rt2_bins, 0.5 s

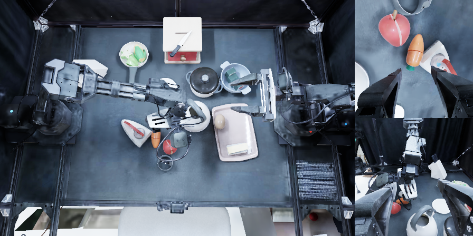R -4 -162 296, 0 100 0, 100 0 2, 64. L -52 59 85, -20 29 -93, -27 90 34, 47. Camera -291 1 1058, 28 0 -96, 0 -100 0

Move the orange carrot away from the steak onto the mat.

0 128 128 128 128 128 128 0 128 130 123 127 128 129 73
